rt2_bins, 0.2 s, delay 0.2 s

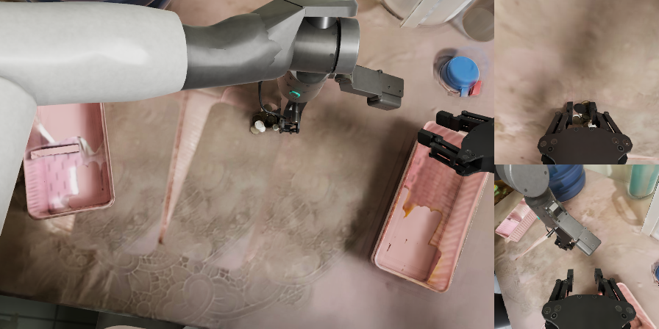R 369 -226 184, 38 73 -57, 75 -60 -27, 34. L 407 -55 15, -1 -1 -100, -100 -9 1, 26. Camera 145 25 847, 20 -4 -98, 16 -98 8

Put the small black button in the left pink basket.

0 128 128 128 128 128 128 139 128 128 129 127 127 128 203
